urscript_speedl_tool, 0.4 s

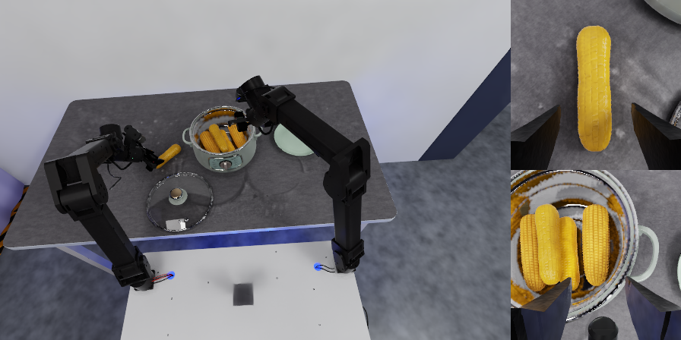R -39 655 619, -32 82 48, 92 16 35, 44. L -398 806 602, 42 78 46, 76 -2 -65, 60. Camera 860, -2 83 55, 100 3 0

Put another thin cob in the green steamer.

speedl(in_tool([-0.033, 0.110, 0.004, 0.05, -0.08, 0.29]), a=5) # right
rq_move(128) # right
speedl(in_tool([-0.001, -0.002, 0.062, 0.00, 0.00, 0.00]), a=5) # left
rq_move(92) # left
